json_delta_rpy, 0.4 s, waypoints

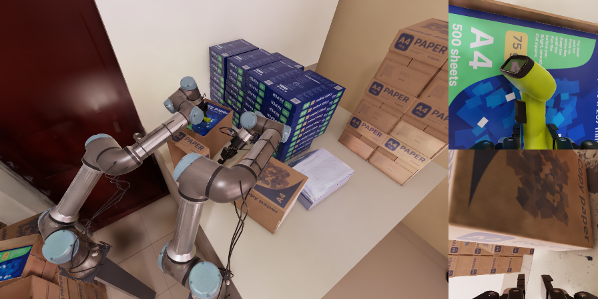R 540 -253 249, -48 56 -68, 61 -34 -72, 20. L 825 -84 291, 32 -11 -94, 89 -30 34, 31. Camera -150 -406 1120, 66 13 -74, 19 -98 0

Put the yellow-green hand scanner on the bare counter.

{"right": {"position": {"x": -0.1, "y": 0.2, "z": 0.1}}, "left": {"position": {"x": -1.8, "y": 14.7, "z": 20.4}, "rotation": {"roll": -0.3, "pitch": -0.2, "yaw": -0.1}, "grip": 0.00}}
